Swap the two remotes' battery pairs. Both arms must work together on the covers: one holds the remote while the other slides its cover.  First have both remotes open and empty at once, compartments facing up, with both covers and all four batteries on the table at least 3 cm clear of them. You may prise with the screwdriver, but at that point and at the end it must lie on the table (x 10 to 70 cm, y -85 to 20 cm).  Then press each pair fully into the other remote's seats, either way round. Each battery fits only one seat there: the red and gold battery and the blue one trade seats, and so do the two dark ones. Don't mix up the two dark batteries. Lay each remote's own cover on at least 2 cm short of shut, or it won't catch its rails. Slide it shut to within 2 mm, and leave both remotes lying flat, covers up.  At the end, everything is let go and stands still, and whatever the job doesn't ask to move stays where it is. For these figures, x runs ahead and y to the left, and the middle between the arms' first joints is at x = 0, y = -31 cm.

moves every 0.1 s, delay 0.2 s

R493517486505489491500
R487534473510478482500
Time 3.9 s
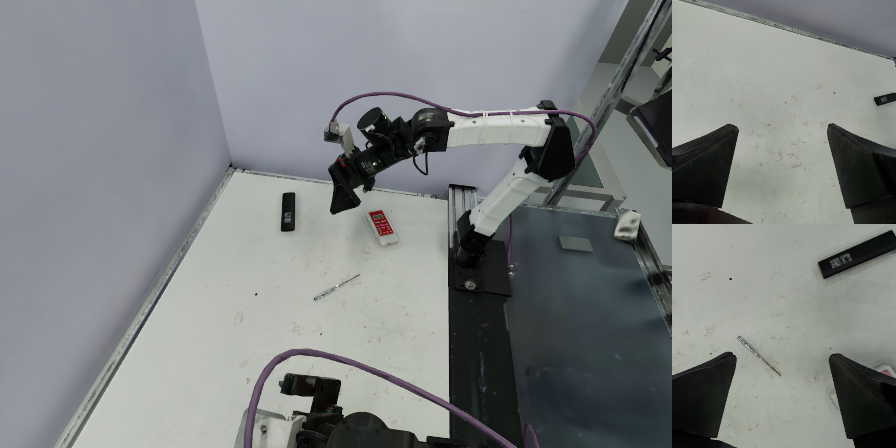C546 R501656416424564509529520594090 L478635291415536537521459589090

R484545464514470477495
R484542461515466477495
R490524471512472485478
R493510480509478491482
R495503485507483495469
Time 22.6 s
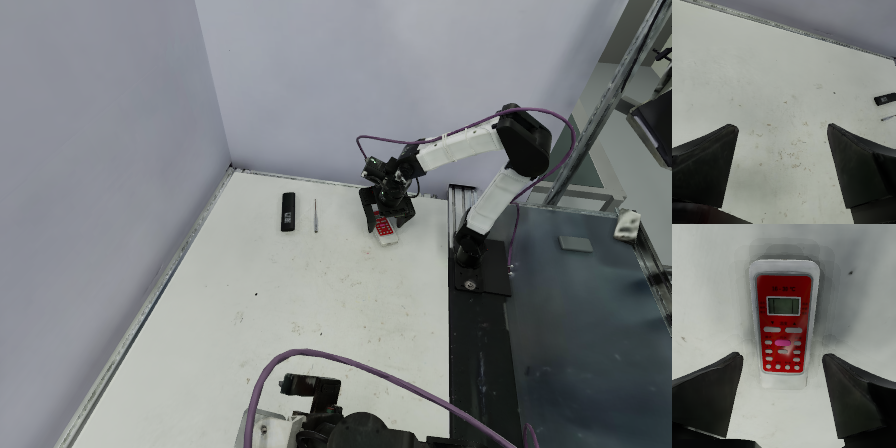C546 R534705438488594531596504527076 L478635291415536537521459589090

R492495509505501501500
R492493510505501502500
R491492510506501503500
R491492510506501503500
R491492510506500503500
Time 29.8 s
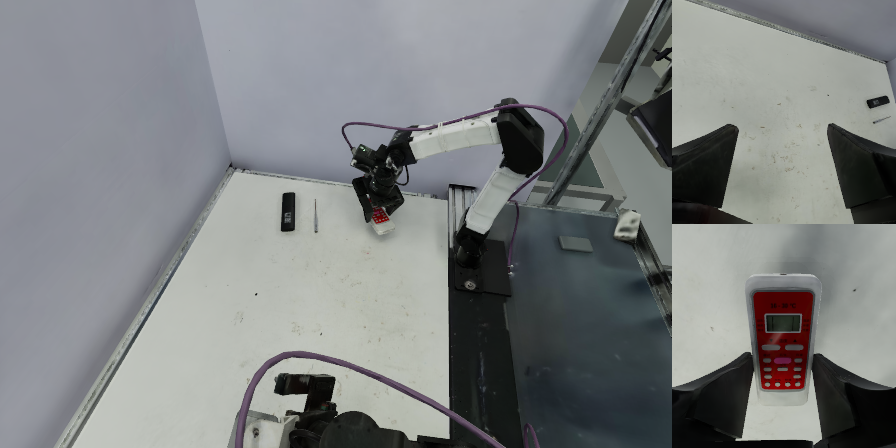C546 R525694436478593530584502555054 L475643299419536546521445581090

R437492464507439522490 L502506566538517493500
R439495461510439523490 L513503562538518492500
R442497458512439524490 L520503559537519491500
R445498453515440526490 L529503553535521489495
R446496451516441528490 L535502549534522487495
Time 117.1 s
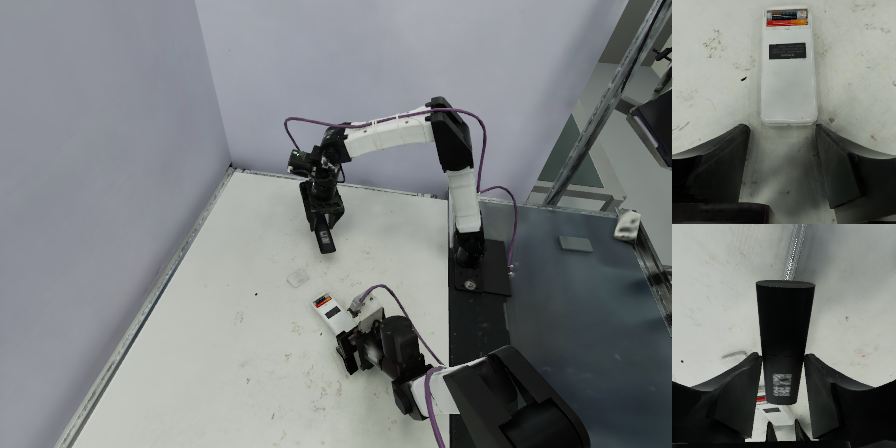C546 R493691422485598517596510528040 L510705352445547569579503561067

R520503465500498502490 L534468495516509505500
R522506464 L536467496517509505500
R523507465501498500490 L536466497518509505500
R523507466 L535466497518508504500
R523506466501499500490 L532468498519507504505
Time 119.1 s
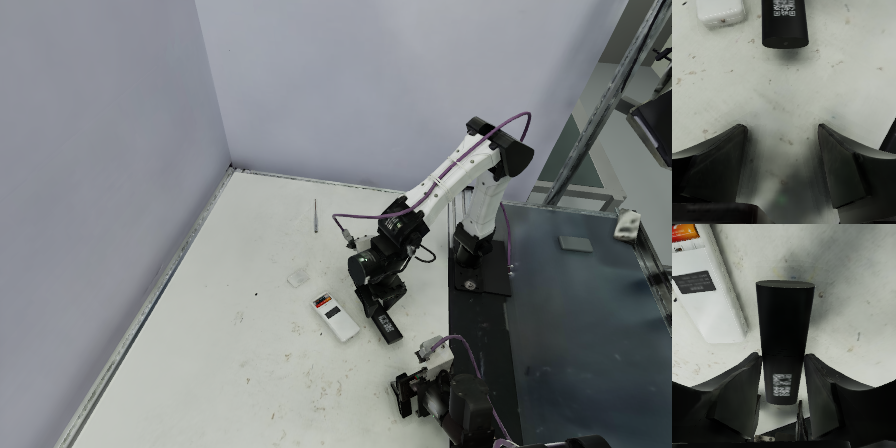C546 R523698367479597510588515545040 L538705334461541582590501543071

R503523508505501498490 L497470518515499501500
R503522508505501498490 L497470518514499501500
R502522508505501498490 L497470519514499501500
R503522508505501498490 L497470518514499501500
R503520508505501497490 L497470518514499501500
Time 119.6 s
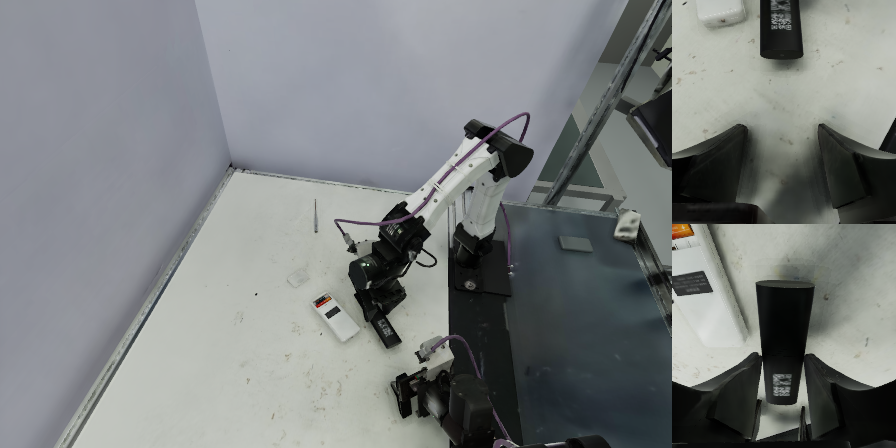C546 R523702367478597509588516544040 L538705334461541582590501543071

R504517508505501497490 L497470519514499501500
R504514509505501497490 L498470519514499501500
R504513509505501497490 L497470518514499501500
R505513509505501497490 L497470518514499501500
R505513510506501497490 L498470518514499501500
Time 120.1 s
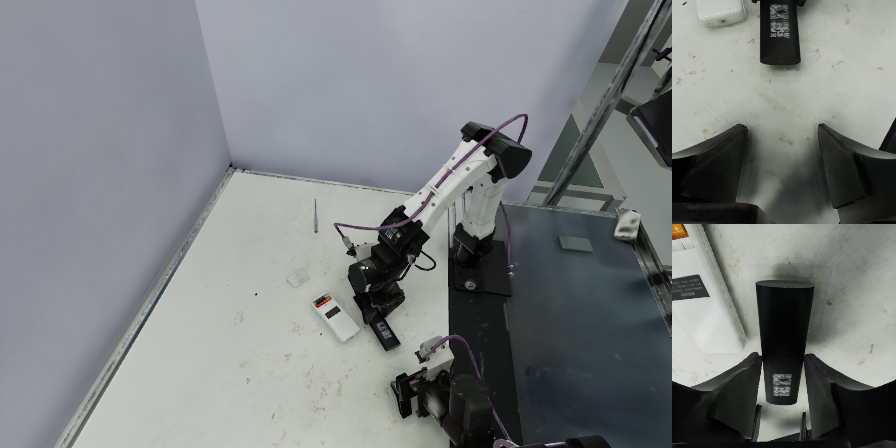C546 R522703367478597509588516544040 L538705334461541582590501543071

R505513510506501497490 L498470519514499501500
R505513510506501497490 L497470518514499501500
R506513510505501497490 L497470518514499501500
R506513509505501497490 L497470518514499501500
R506512508505501497490 L498470518514499501500
R503509507504501498490 L497470519514499501500
R503508506504501498490 L498471518514499501500
R503508506504501498490 L497471518514499501500
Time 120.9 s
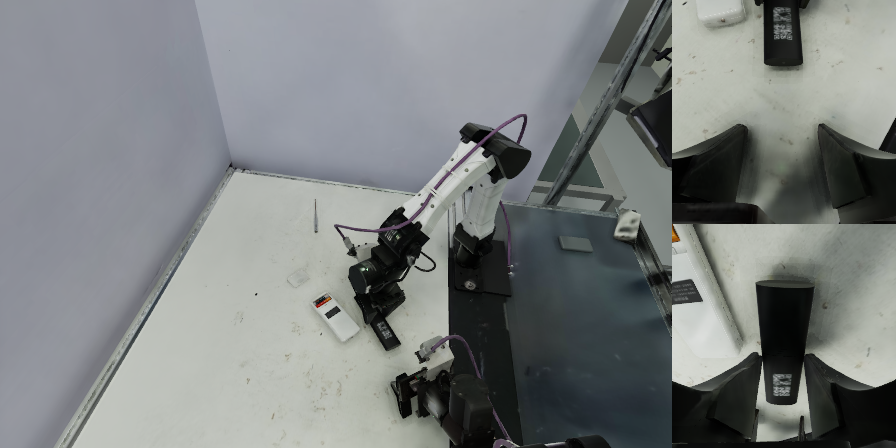C546 R523705368479597511589515544040 L538705334461541582590501543071

R503508506504501498490 L497471518514499501500
R503508506504500498490 L498471518514499501500
R503507506503500498490 L497471518514499501500
R503507505503500498490 L498471518514499501500
R503507505503500498490 L498471518514499501500
R503507505503500498490 L497471518514499501500
R503507505503500498490 L497471518514499501500
R503507505503500498490 L498471518514499501500
R503506505503500498490 L498471518514499501500
R503505505 L498472518514499501500
R503503504 L497471518514499501500
R503502503 L497472518514499501500
R502501503 L498473517513499501500
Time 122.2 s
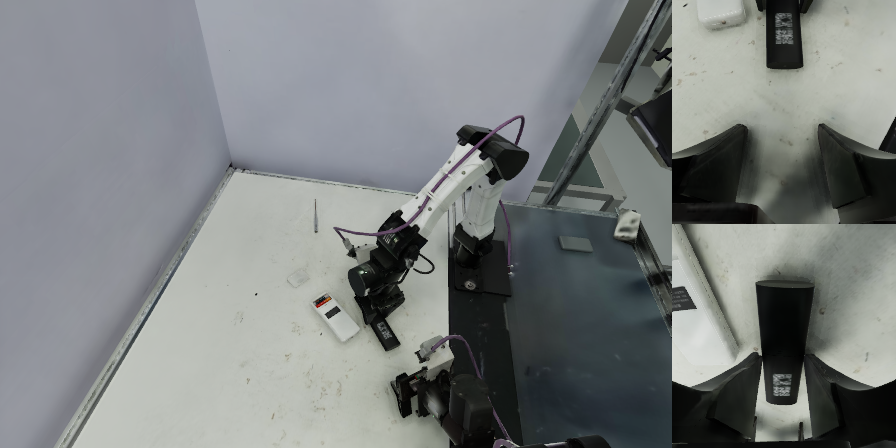C546 R523706368480597513589513544040 L538705334461540583590501543071

R502501503 L498473517513499501500
R502501503 L498474516513499501500
R502501503 L498473517513499501500
R502502503 L498474516513499501500
R502503503 L498474516513499501500
R502503503501500499522 L498474516513499501500
R502503503501500499522 L498474516512499501500
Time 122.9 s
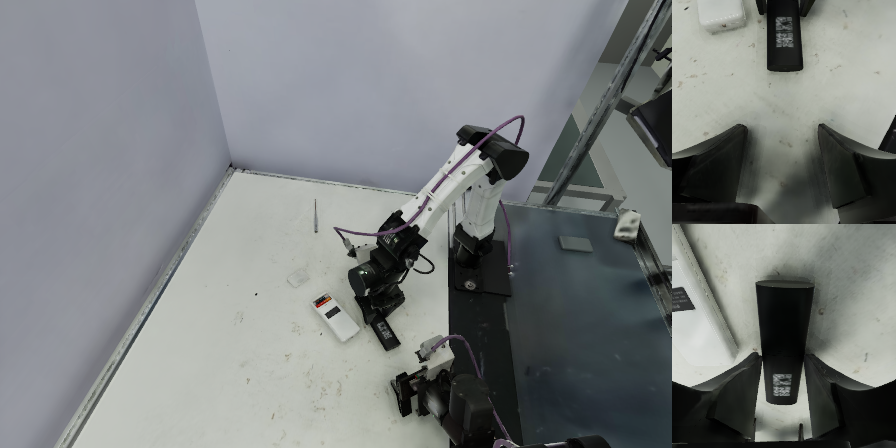C546 R523706368480597513589513544040 L538704334461540583590501543071

R502503503501500499519 L498475516512499500500
R501502502 L498475516512499500500
R501502502 L498475515512499500500
R501502501 L498475515512499501500
R501502501 L498475515512499501500
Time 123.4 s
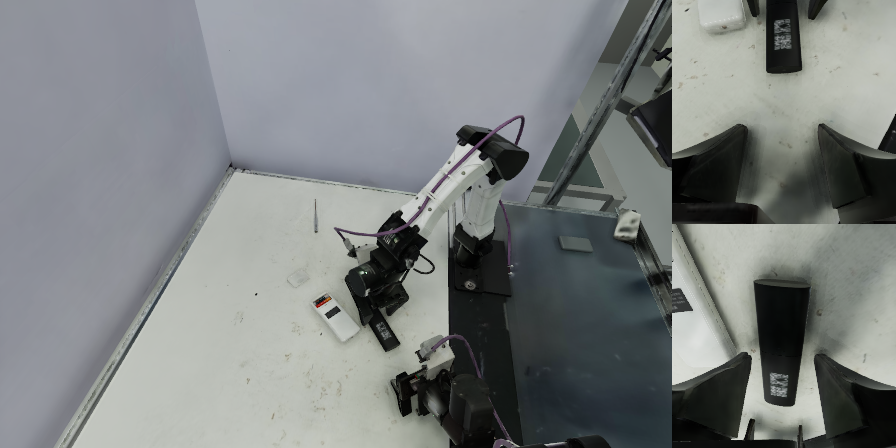C546 R523707369480597513589512544060 L538704335461539583590500543071

R501502501 L498475515512499501500
R501501501 L498475516512499501500
R498487504 L498475516512499501500
R496473507501501498500 L498476515511499501500
R487476516500502495490 L490479527508499500500
R479480522499502494490 L484482538505499500500
R479490524499502493493 L481484544504499500500
R492498515499499492500 L482489542502500500500
R500498502498497493500 L486493534501501500500
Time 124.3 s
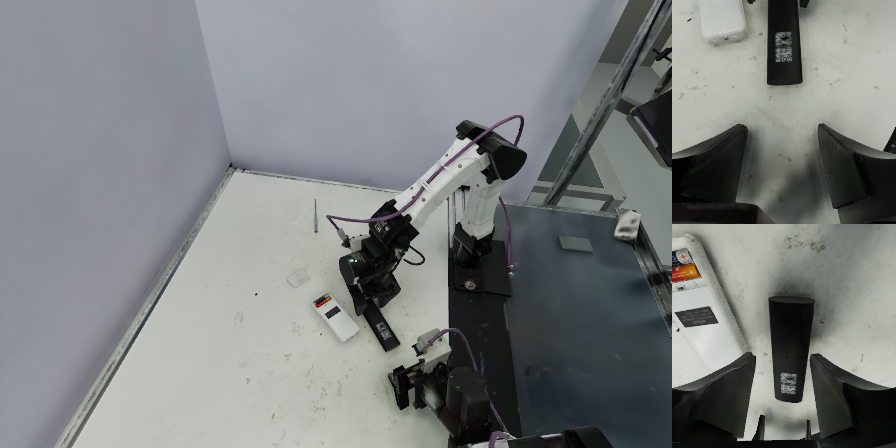C546 R517702376483597516591509540051 L535702341459539583589500545071

R502493494497497496500 L487494530501502500500
R500491492496498498500 L488492528502502501500
R499492492496498499500 L489491525502502502500
R500493493496498499500 L492489520503502502500
R500493493496498499500 L494490517504502502500
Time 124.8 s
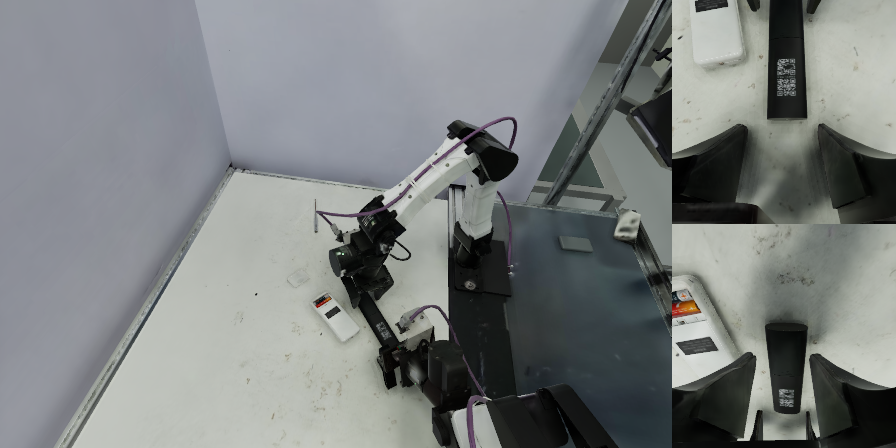C546 R517703378487598518591505540051 L531705348460544580589500545071

R500493493496499499500 L494492515505501502500
R500493493496499499500 L494495515505501502500
R500493493496499499500 L494497514505501502500
R500493493496499499500 L495500512504501502500
R500493493496499499500 L496500509503501502500
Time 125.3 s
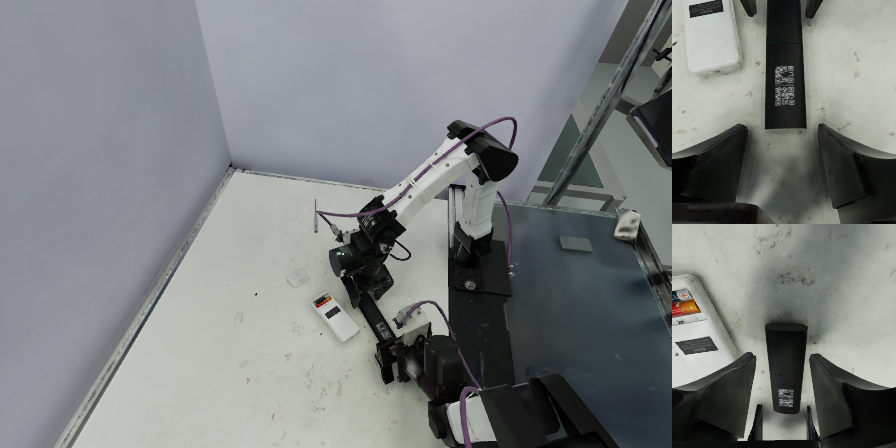C546 R517703378487598518591504541051 L531705350460543581590500544071

R500493493496499499500 L496499507
R499493493497499499500 L496500506
R498493495 L497500505
R499495497 L497500505
R501498499 L497500505
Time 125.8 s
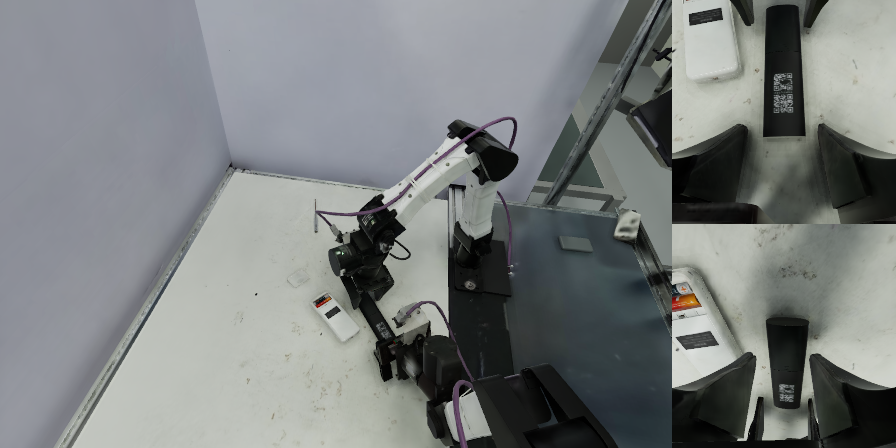C546 R517702377488598515591505541051 L530705352460541582590499544071

L497500505
L497500505
L497500504
L498500502
L498502503499500501500
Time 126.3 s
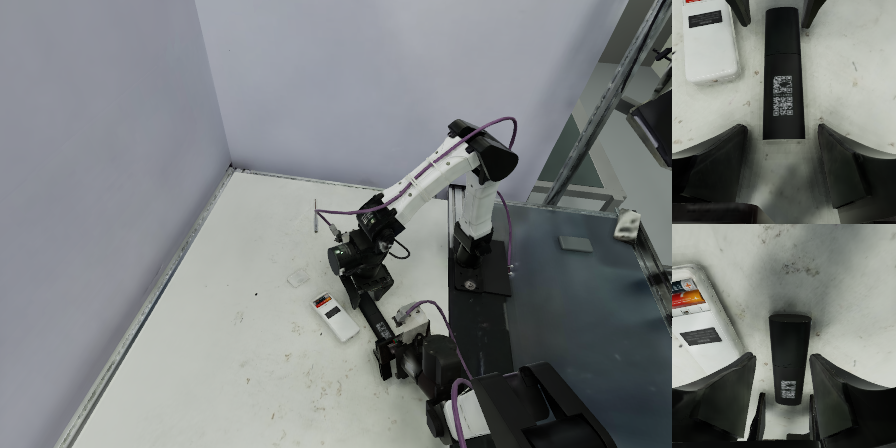C546 R517702376488598515591505541051 L530705353460540582590499544071

L498504505499499500500
L498506507498498500500
L498507506
L499507502
L499507499497499500500
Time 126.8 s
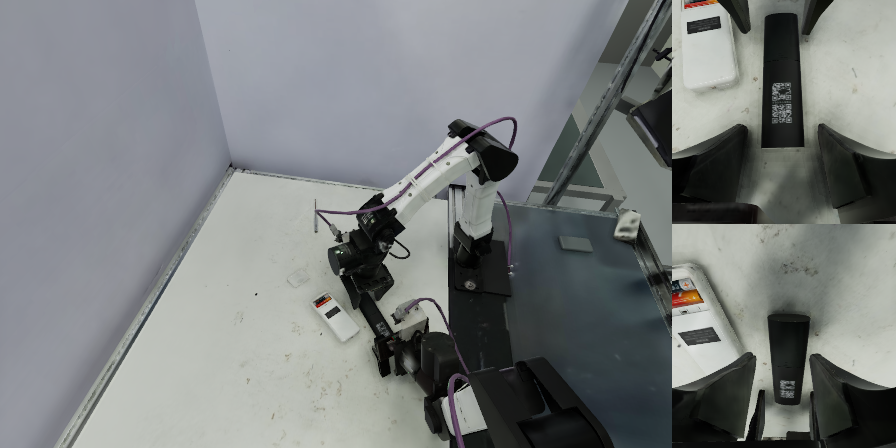C546 R517702377489598515591504541051 L529705355459539582590499544071

L500507497497499499500
L501507497497499499500
L501507497497499499500
L501507497497499499500
L500507497497499499500
L500507497497499499500
L500507497497499499500
L501507497497499499500
L501507497497499499500
L501510496496499499500
L500513495495499499500
L500513495495499499500
L500500500500500500500
L500500500
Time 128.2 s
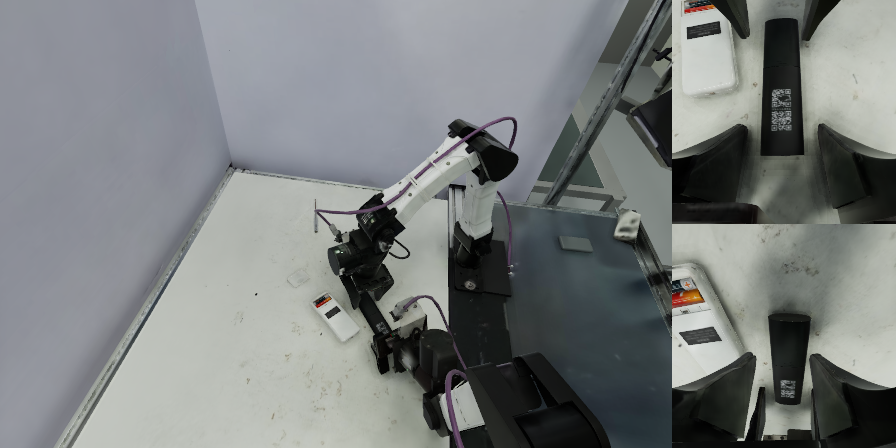C546 R517702376489598515591504541051 L529705356459539583589499545071

L500500499
L501499499
L502498499
L502497499
L502496498
L501495498
L502495498
L503502494497500499500
L504507492495501499500
L504511489493500498500
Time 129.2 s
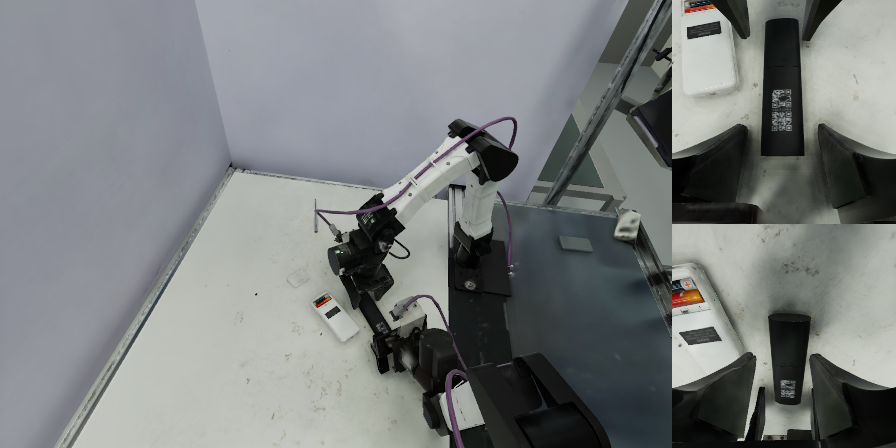C546 R517702376489598515591504541051 L529705356459539582589500545071

L504515487492500498500
L504516486492500498500
L504518485491501498500
L505520483490501497500
L506523481489501497500
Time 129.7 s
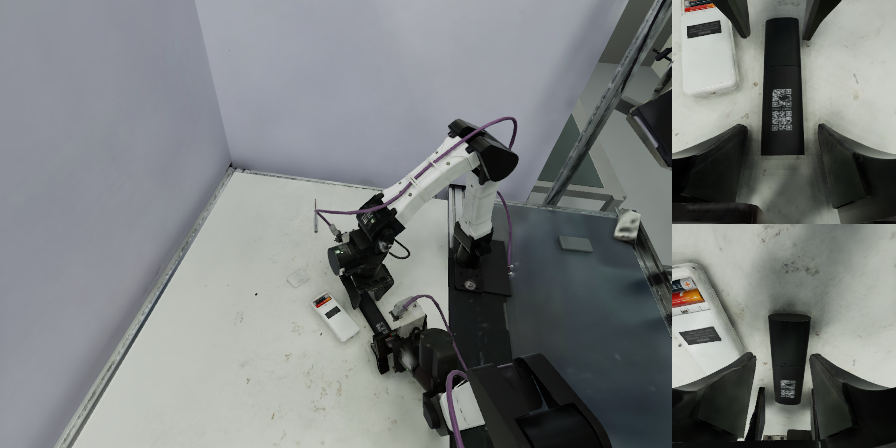C546 R517702376489598515591504541051 L529705355459540582589499545071

L507525480487501497500
L507526480487501497500
L506526480487501497460
L506525480487501497460
L506526480487501497460
L506526480487501497480
L506525480487501497480
L506525480487501497480
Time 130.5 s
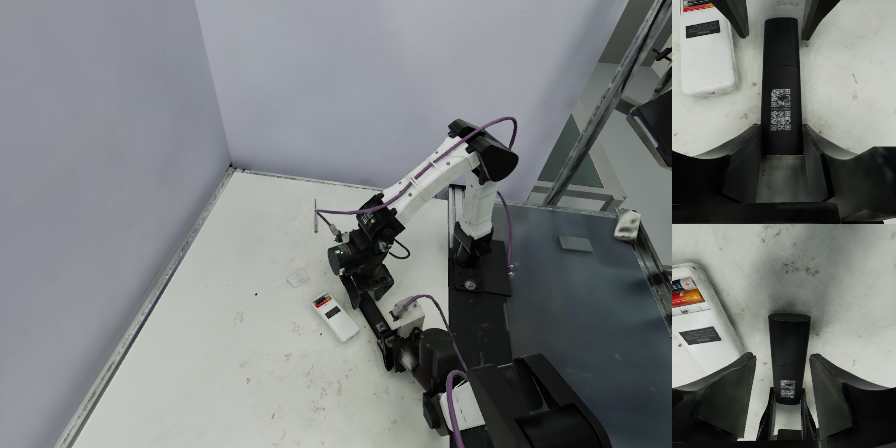C546 R517702376489598515591504541051 L529705356459540582589499545040

L506525480487501497490
L506526480487501497490
L506525480487501497490
L507525480487501497490
L507525480487501497490
L507526480487501497490
L506526479487500497490
L506526479487500497490
R500500500500500500487 L505526479487500497490
R500500500500500500487 L505526479487500497490
R500500500500500500491 L505525479487500497490
L505525479487500497490
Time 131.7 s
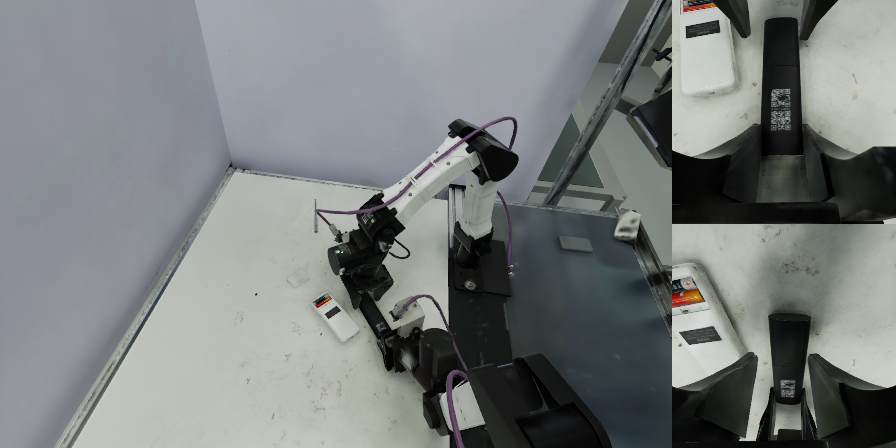C546 R517702376488598515591504541039 L529705356459540582589499545040

L505526479487500497490
L506526479487500497490
R500503500500500499500 L506526479487501497490
R501506501501500498500 L505525479487500497490
R502508501 L505525479487500497490
R503510501501500496500 L506526480487501497490
R504513501502500495500 L506526479487501497490
R504515502502500495500 L506525479487500497490
R505517502502500494500 L506525480487501497490
R506519503503500493500 L506525480487501497490
R506519502503500493500 L505526479487500497490
R506519503503500493500 L506526480487501497490
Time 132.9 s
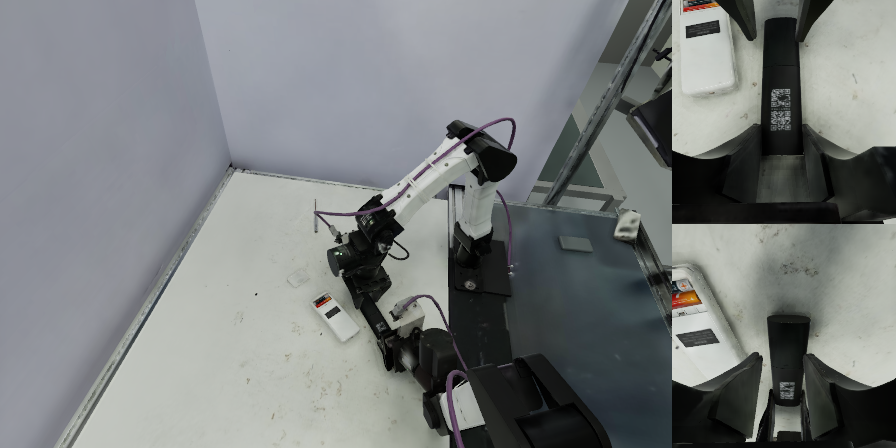C546 R518703377491598515591502541039 L529705356459540582589499545040

R506519503503500493500 L506525480487501497490
R506517503502500494500 L506525480487501497490
R506518503503500494500 L506525480487501497490
R500500500500500500500 L507525480487501497490
L506526480487501497490
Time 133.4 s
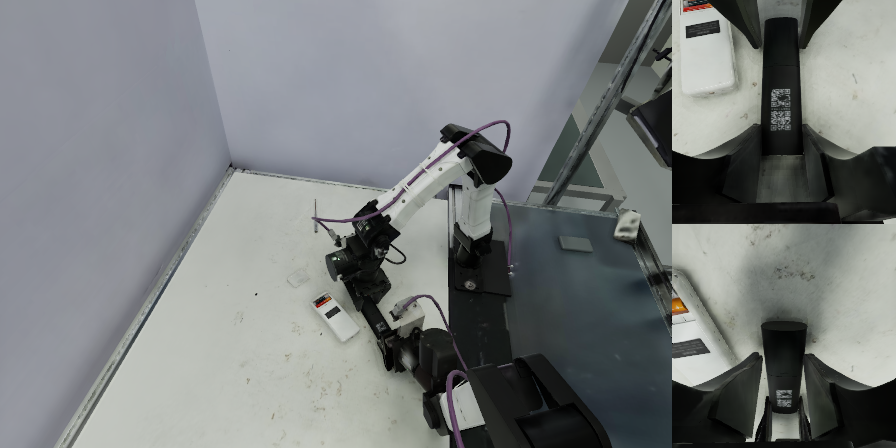C546 R518705377493598517591499542039 L529705356459540582589499545040

L506526480487501497490
L506525480487501497490
R504506503502500498500 L507525480487501497490
R508512505503500496500 L507526480487501497490
R513517508504500494500 L506526480487501497490
R517522511506500492500 L506525480487501497490
R517522511506500492490 L506526479487500497490
R516522511506500492490 L506526480487501497490
R515521510506500492492 L506525480487501497490
R515521510505500492494 L505525479487500497490
R515521510505500492495 L506526480487501497490
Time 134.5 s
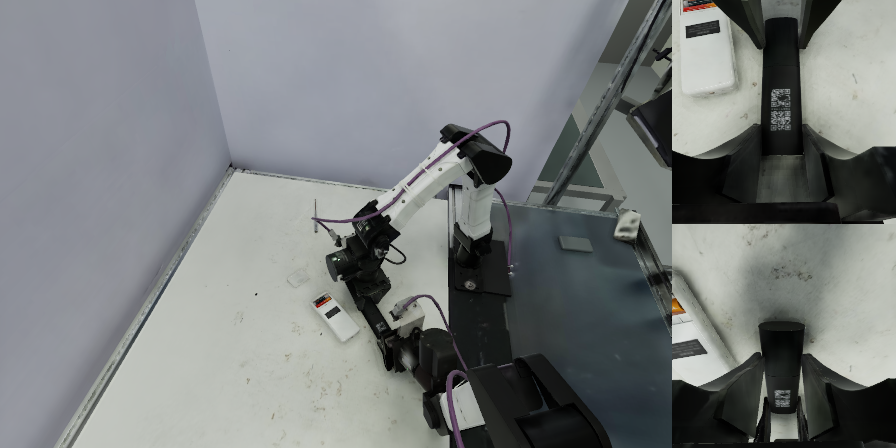C546 R519705377494598517591499542034 L529705356459540582589499545040

R515521510505500492495 L506526480487501497490
R510521520510501495505 L506526479487501497490
R507520527513501496500 L506525480487501497490
R504519533516502498500 L506526480487501497490
R504519533516502498500 L507526480487501497490
R502519537518502498500 L507526480487501497490
R501519541520502499500 L506525480487501497490
R499518543521503500500 L506525479487500497490
R498518546523503501500 L506525480487501497490
R497518549524503501500 L506526480487501497490
R496518551525503502500 L505526479487500497490
R494518553526504502500 L506525480487501497490
R494518554526504502500 L506525480487501497490
R494517554526504502500 L506525479487500497490
R495518553526504502500 L506525479487501497490
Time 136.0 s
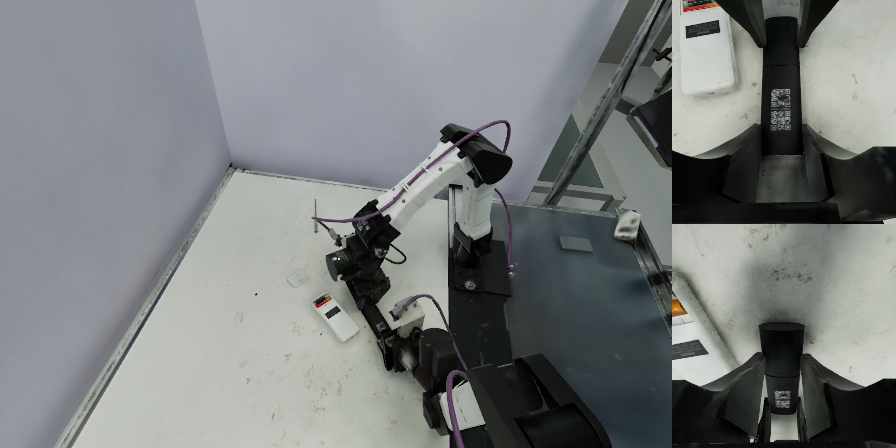C546 R518705377493598518591499542033 L529705356459540582589499545040

R495518553526504502500 L506526479487501497490
R495518553525504502500 L505526479487500497490
R495518553525504502500 L507526479487501497490
R495518553525504502500 L507525479488501497490
R496518551525504501500 L506525479487501497490
R498519547523503500500 L506526479487501497490
R501519539519503499500 L506526479487501497490
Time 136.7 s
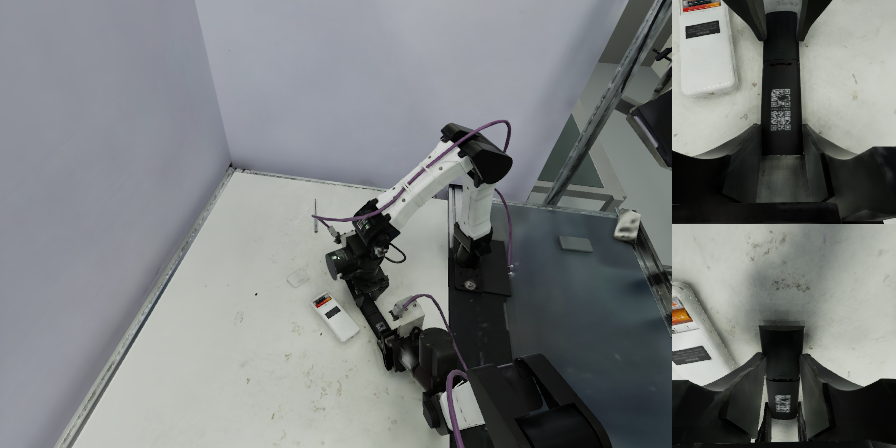C546 R517705381490597524591499541030 L529705356459540582589499545040

R503520534516503498500 L506525479488501497490
R505520530514503497500 L507526479487501497490
R507520526512503496500 L507526479487501497490
R508520524511502495500 L507525479487501497490
R508521523510502495500 L506525479488501497490
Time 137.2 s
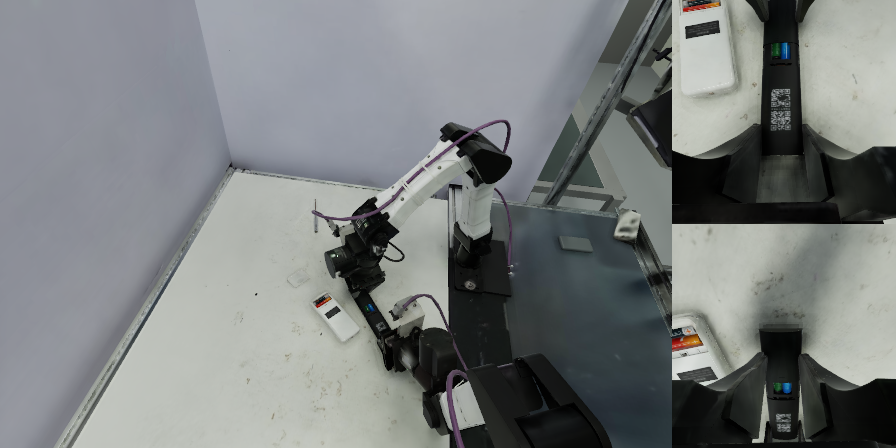C546 R515704385487594532592499540029 L529705356459540582589499545040

R509521522510502495500 L506526479487501497490
R509521522509502495500 L506526479487501497490
R509520522509502495500 L507525479488501497490
R509520521509502494500 L507526479487501497490
R509520521509502494500 L507526479487501497490
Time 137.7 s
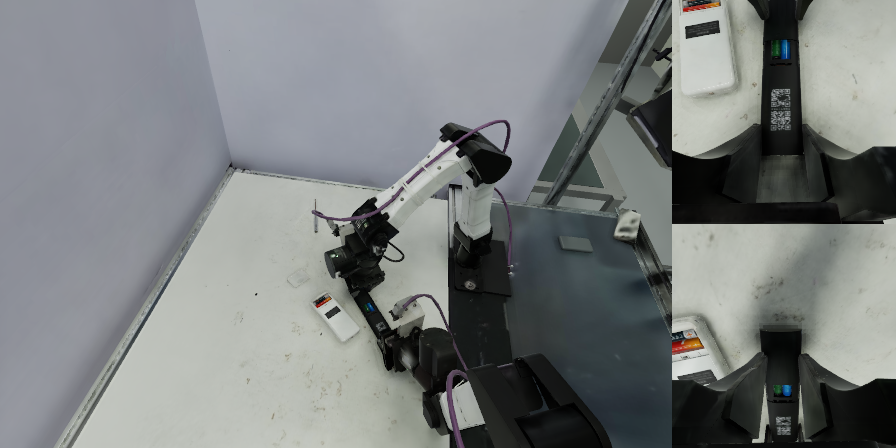C546 R515704386487594533592499540029 L529705356459540582589499545040

R509520520509502494500 L506526479487501497490
R510520519508502494500 L506526479487501497490
R510520518508502494500 L506525479487501497490
R510520518508502494500 L507526479487501497490
R510520518508502494500 L507526479487501497490
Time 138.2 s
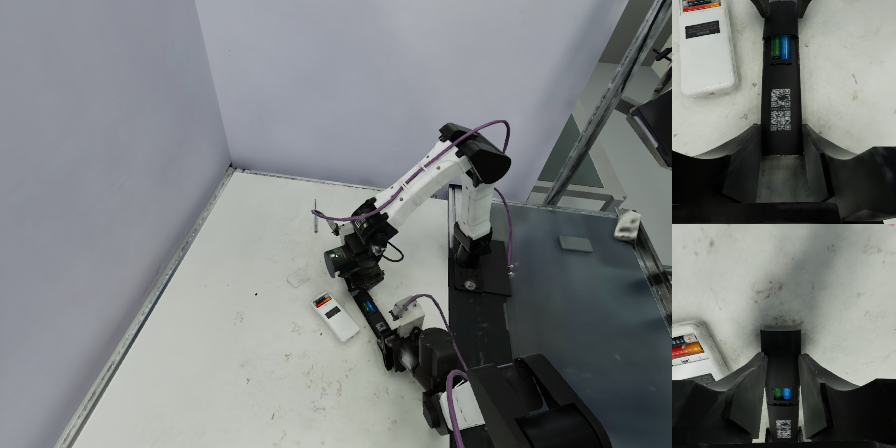C546 R514705387487593534592499540029 L529705356459540582589499545040

R510520518508502494500 L507526479487501497490
R506512511505501496516 L506525479488501497490
R503504504502501498516 L506525479487501497490
R500501503496499498521 L506526479487501497490
R496497502490498498510 L507525479488501497490
R494498503486497498512 L507526479487501497490
R492497503484497498506 L507525479487501497490
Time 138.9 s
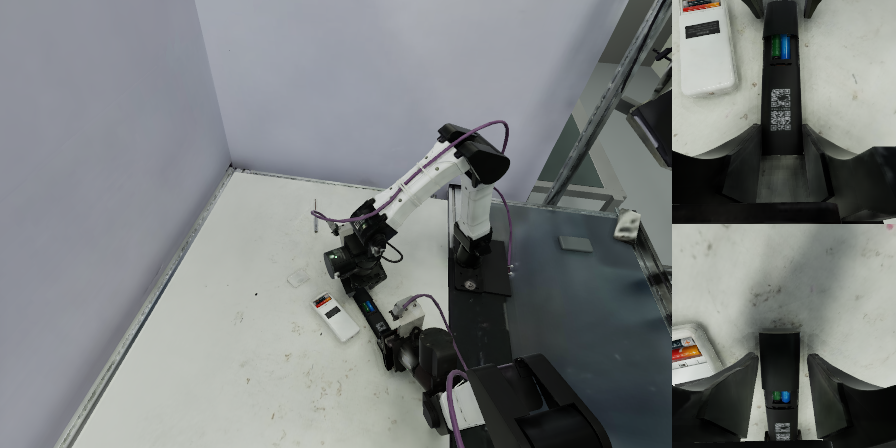C546 R514705388489594533592497540052 L529705356459540582589499545040

R492497500482496499500 L507526479487501497490
R495497497486496499500 L506526479487501497490
R496496495490496501500 L506526479488501497490
R498496493493497501500 L506526479487500497490
R498496494495498502500 L507526479487501497490
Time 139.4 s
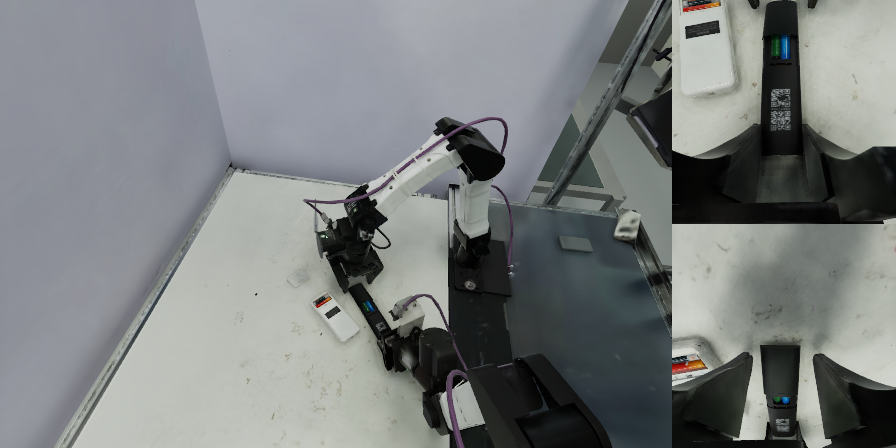C546 R513706391493598520591498541058 L529705356459540582589499545040

R498496495496498502500 L506526479487501497490
R498496495497499502500 L505526479487500497490
R498496496497499502500 L506525479488501497490
R498496496497499502500 L507526479487501497490
R497496497497500502500 L506526479487501497490
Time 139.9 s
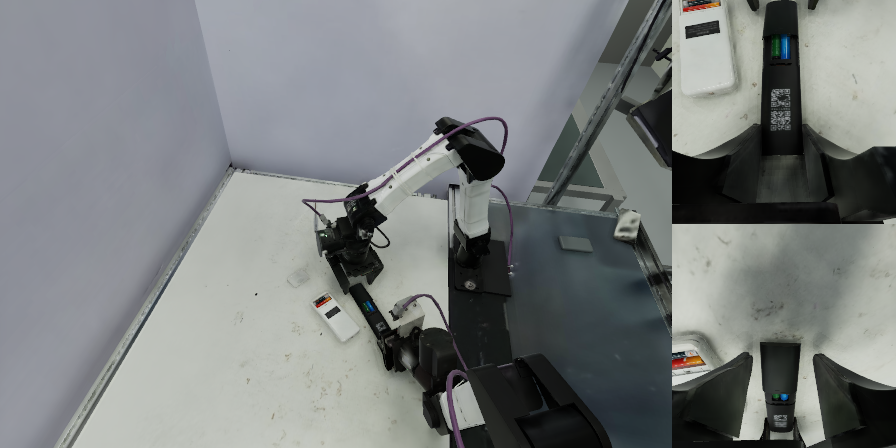C546 R513705390493598518590499543058 L529705356459540582589499545040

R497496496497500502500 L507526479487501497490
R497496496497500503500 L506525479488501497490
R497496496497500503500 L506526479487501497490
R497496496497500503500 L506526479487501497490
R498496496497500502500 L507525479487501497490
R498496496497500502500 L507526479487501497490
R498497497497500502500 L507526479487501497490
R499497498 L506525479488501497490
R499497498 L506525479488501497490
R499497498 L506526479487501497490
R499498498 L507526479487501497490
R500499498 L507526479487501497490
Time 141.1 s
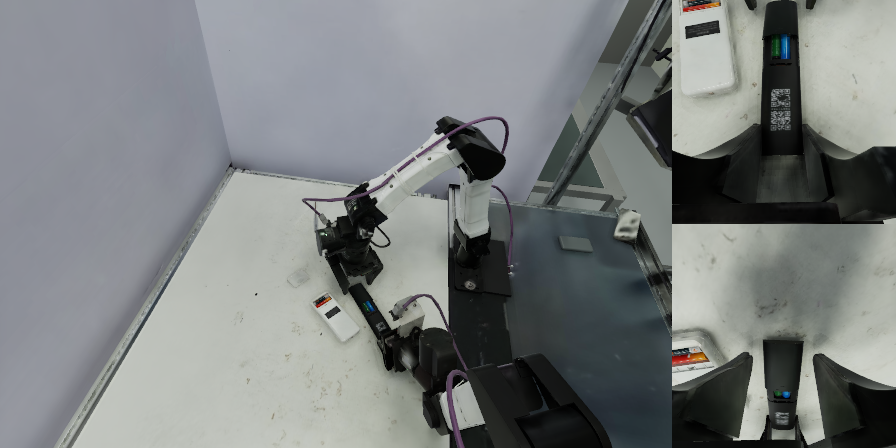C546 R512705389492598517590500543058 L529705356459540582589499545040

R500499498 L507525479488501497490
R500499498 L506526479487501497490
R500499498 L506525479488501497490
R500499498 L506526479487501497490
R501502499499500500500 L507526479487501497490
R503505500500500498500 L507525479487501497490
R503506501 L507525479488501497490
R504509501501500496500 L506526479487501497490
R505512501501500495500 L506526479487501497490
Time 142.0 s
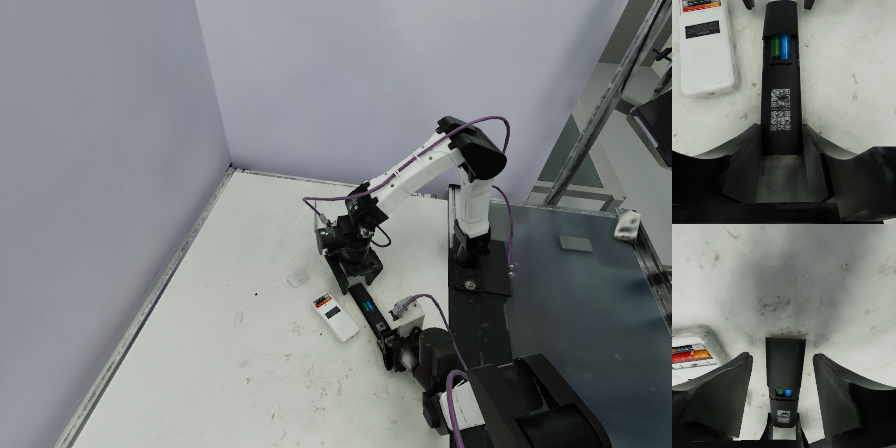C546 R512705389491598516590501543058 L529705356459540582589499545040

R505512502501500495500 L506526479487501497490
R506515502501500494500 L507525479488501497490
R507517502502500493500 L507525479488501497490
R507518502502500493500 L507525479488501497490
R508518503502500493500 L507526479487501497490
R508518503502500493500 L506526479487501497490
R507517502502500494500 L506526479487501497490
R508518503502500493500 L506525479488501497490
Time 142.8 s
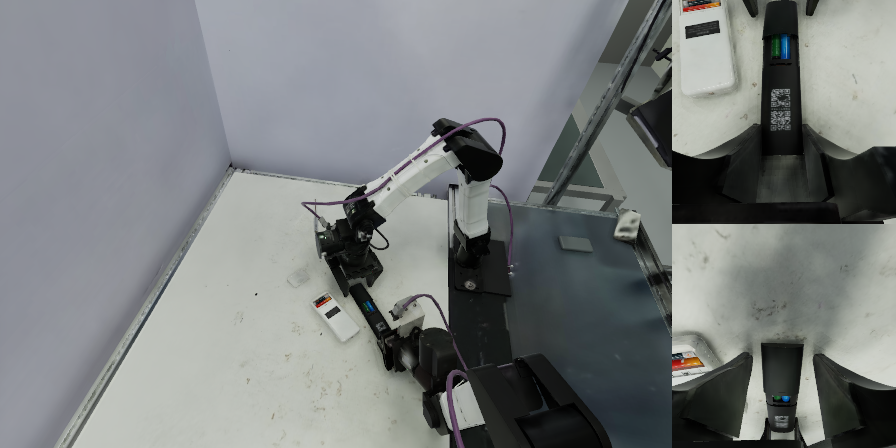C546 R513707389494598516590498543058 L529705356459540582589499545040

R500500500500500500500 L507526479487501497490
L507526479487501497490
R500500500 L507525479487501497490
L506526479487501497490
R500500500500500500470 L506525479488501497490
R500500500500500500470 L506526479487501497490
R501500500500500500478 L507526479487501497490
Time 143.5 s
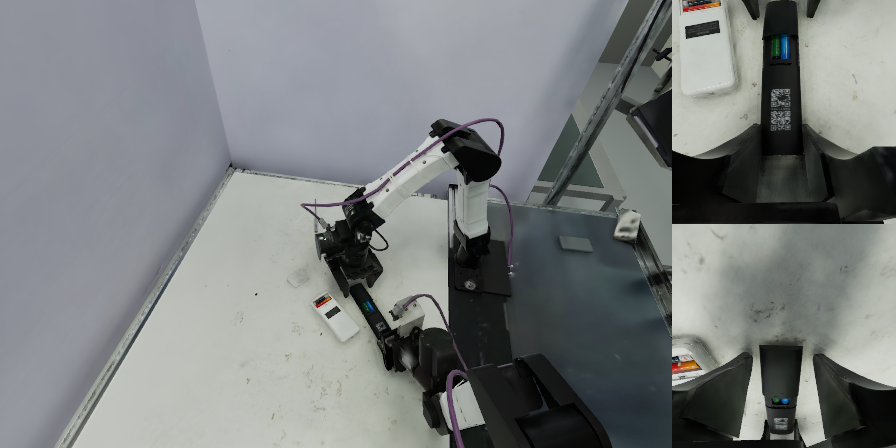C546 R513708389495598517590498543046 L529705356459540582589499545040

R501500500500500500489 L507525479487501497490
R501500500500500500489 L507526479487501497490
R501500500500500499489 L506526479487501497490
L506525479488501497490
L506526479487501497490
L507526479487501497490
L507525479488501497490
L507525479487501497490
L506526479487501497490
L506526479487501497490
L506526479487501497490
R496497507 L507525479488501497490
R492494514 L507525479488501497490
R488494523 L507526479487501497490
R485494528 L506526479487501497490
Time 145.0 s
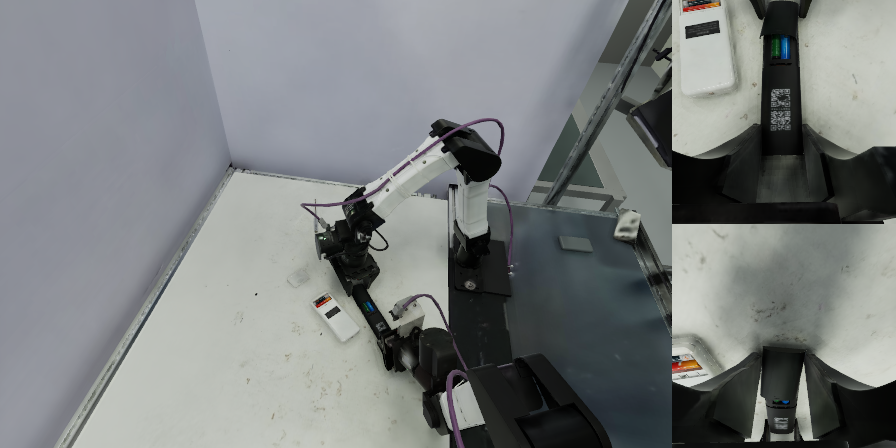C546 R512707391495599516591498542040 L529705356459540582589499545040

R489496521 L506526479487501497490
R491499518502498500490 L506525479488501497490
R493501515503497500490 L507526479487501497490
R492502516503498500490 L507525479487501497490
R491502516503499500490 L507525479487501497490
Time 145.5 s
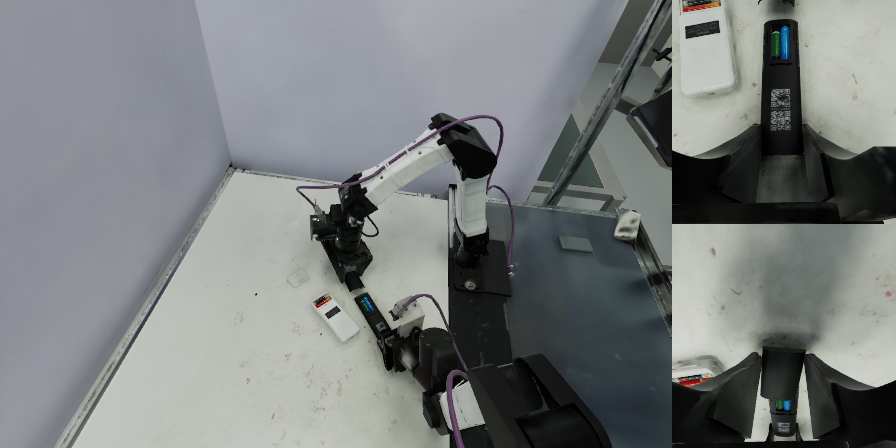C546 R509706398493598516591499542040 L529705356459540582589499545040

R490502515505499501490 L506525479488501497490
R490502514506499502490 L506526479488501497490
R490503514507499502490 L506526479487501497490
R490503516508500502490 L507525479487501497490
R489504517508500503490 L507525479488501497490
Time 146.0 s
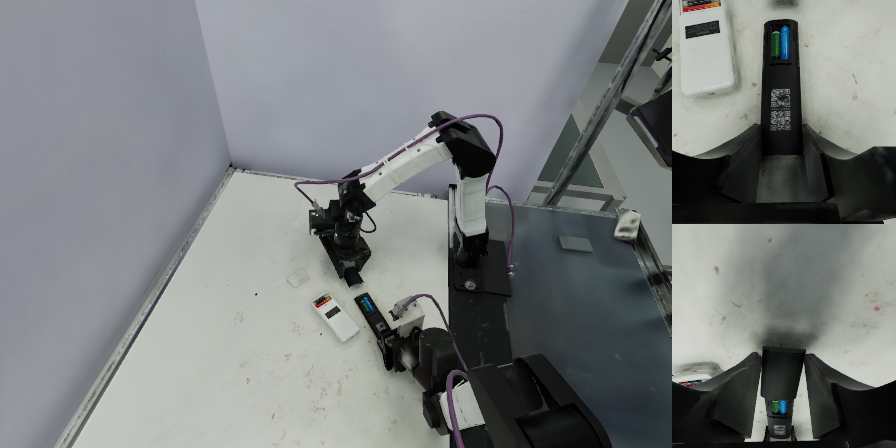C546 R508705401492598518590499543040 L529705356459540582589499545040

R488504517508501503490 L507526479487501497490
R489504514507501502490 L506526479487501497490
R492504512506501501490 L506525479488501497490
R493504510505500501490 L506526479488501497490
R493503509505500501490 L507526479487501497490
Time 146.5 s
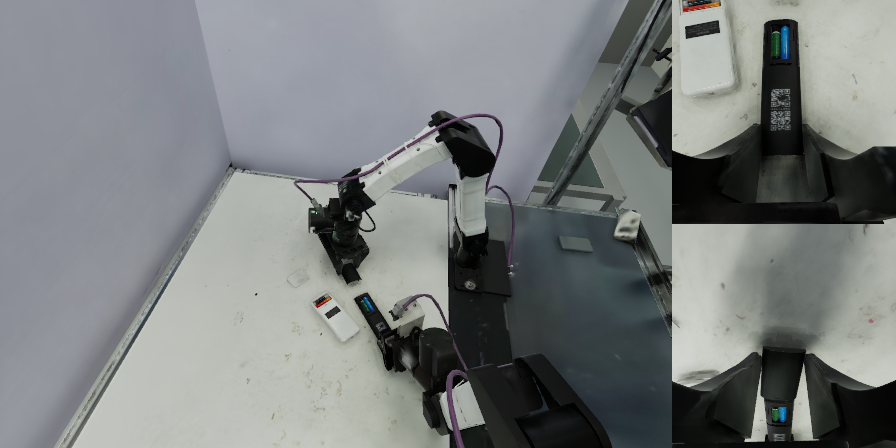C546 R507705403491597521590499543040 L529705356459540582589499545040

R493503508505500501490 L507525479487501497490
R493503508505501501490 L507525479488501497490
R493503508504501501490 L506526479488501497490
R493503507504501501490 L506526479487501497490
R493503507504501501490 L507526479487501497490
